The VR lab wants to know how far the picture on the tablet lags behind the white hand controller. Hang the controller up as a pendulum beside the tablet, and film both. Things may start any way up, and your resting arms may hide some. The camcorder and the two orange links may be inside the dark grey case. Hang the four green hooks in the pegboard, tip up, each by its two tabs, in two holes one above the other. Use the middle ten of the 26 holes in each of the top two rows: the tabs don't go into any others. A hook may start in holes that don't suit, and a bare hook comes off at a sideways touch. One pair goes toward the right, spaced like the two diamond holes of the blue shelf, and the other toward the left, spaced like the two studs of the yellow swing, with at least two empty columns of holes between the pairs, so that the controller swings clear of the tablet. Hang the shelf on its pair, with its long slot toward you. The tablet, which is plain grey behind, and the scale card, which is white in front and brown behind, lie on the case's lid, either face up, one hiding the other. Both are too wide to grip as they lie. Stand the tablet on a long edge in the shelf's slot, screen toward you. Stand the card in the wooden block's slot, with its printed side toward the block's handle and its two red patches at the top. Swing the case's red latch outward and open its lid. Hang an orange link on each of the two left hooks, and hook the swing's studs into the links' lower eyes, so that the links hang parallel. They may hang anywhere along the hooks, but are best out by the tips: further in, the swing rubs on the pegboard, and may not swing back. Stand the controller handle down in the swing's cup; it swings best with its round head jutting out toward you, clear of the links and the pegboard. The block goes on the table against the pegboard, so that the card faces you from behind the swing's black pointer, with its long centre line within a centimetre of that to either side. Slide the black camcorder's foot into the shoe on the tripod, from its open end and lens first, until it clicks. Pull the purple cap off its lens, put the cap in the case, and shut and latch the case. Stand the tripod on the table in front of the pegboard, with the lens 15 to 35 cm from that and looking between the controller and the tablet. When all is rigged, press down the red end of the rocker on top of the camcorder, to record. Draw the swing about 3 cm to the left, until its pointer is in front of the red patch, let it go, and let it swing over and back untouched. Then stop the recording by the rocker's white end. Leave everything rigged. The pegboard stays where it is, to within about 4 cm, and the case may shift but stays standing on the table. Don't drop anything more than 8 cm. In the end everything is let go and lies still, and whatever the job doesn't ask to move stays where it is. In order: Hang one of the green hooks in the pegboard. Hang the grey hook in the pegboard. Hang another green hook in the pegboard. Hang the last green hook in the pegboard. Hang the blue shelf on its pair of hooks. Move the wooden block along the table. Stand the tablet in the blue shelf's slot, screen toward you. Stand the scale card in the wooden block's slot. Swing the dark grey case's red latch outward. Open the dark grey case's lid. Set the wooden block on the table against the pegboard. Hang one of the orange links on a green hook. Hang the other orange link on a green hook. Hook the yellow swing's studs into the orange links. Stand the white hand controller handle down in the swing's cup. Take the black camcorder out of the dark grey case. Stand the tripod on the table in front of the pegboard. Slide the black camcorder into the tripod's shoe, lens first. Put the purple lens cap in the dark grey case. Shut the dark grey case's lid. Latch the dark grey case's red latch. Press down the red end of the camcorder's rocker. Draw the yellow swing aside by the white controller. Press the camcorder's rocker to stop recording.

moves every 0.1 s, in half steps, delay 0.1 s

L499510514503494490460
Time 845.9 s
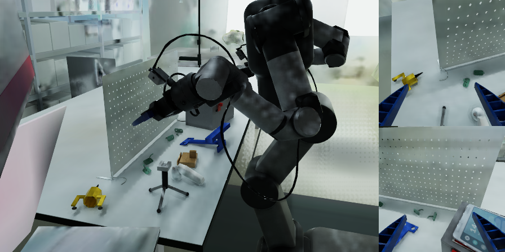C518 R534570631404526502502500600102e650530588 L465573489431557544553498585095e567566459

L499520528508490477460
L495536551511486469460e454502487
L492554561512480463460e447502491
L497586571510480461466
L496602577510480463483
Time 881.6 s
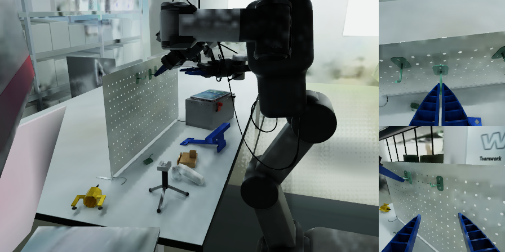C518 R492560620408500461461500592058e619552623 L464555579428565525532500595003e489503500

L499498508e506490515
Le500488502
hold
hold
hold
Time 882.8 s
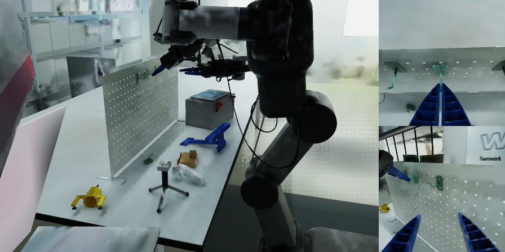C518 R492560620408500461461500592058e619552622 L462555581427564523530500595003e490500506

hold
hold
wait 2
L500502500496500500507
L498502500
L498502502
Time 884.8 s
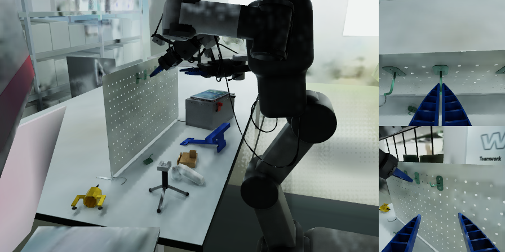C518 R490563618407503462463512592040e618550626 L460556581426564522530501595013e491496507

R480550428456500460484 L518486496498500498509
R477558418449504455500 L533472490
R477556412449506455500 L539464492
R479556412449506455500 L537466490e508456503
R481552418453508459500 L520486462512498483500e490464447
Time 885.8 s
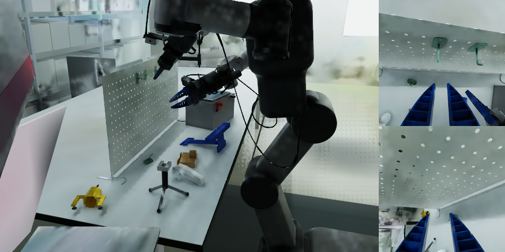C518 R478592581416541465527588539031e583535647 L466555554451578539526471592018e494490466

R469564401446534449500 L492528364513516493500
R468562405447536451500 L490526362513516505500e622484344
R470564405449540453500 L494530362508518515500e632470378
R468566409453546453500e453572400 L491530360506516523500
R471558417457544458500e467566397 L495530380501512524500
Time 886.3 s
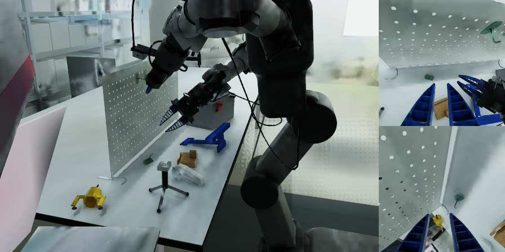C518 R470611555429563469570567475031e564549629 L463561518452568556547465581018e520485429

R474552428462542462500 L500528401497510524500
R480546446471536469500 L501518432496510523500
R483536452477530476500 L502516441492508521500
R492522477488518485500 L499512450490508519500
R499506494495504494500 L497510454488510519500
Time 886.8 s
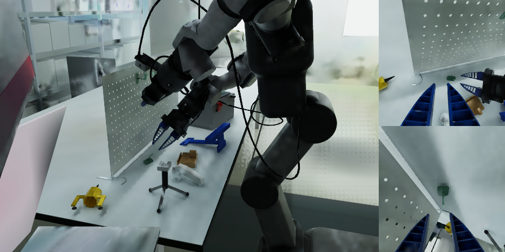C518 R466620543436572472572543446031e559557612 L463565502444561557559480578018e534480423

R498502504 L495508456488510521500
R498500504 L496506460486510522500
L496504466486508520500
L497502470488508515500
L498500484495504509500e502490502
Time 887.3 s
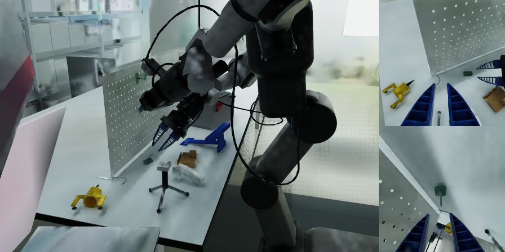C518 R466620543437572472572542445031e558558611 L462566493439557555567499574018e538480421

L498498496e494490505
hold
hold
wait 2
R490520497498500502500
R481538492496500504500
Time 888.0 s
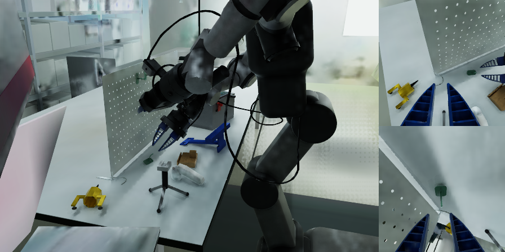C518 R464622543435570471572543445031e558558610 L462566492439557555567500574018e538480421

R483538492
R487530491
R487522491
R487518491
R493512495
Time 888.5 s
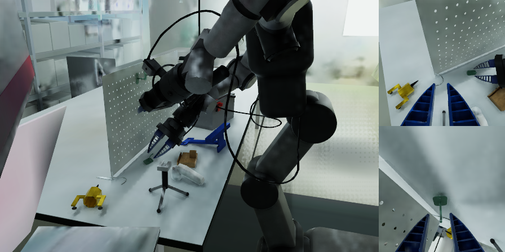C518 R461628542435570471571543444031e556558606 L462566492439557555567500574018e538480421

R498504496
R502502498500500500469
R502502496500500500469
R502502496500500500484
R502502498
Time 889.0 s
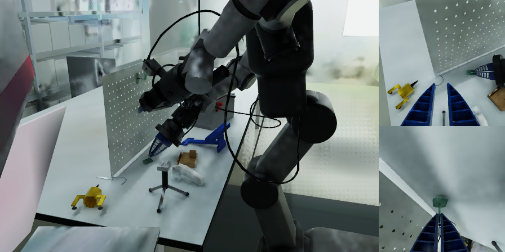C518 R460628541435570471571543445003e556558605 L462566492439557555567500574018e538480421

R502504500
R502504500
R502504500
R502504500
R502504498
R502502498
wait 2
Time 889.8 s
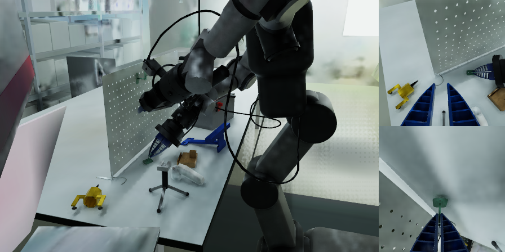C518 R460628541435570471571543445003e556558607 L462566492439557555567500574018e536481422

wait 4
R504476502500498502498 L503498530502502502500
R507452505 L506494560504504504500
R518440522509486509498 L516492591513508509500
R532440539518474516498 L517488607520510514500
R549436561530464519498 L521490624526516519500
R556426573539456522498 L520486631533520527500
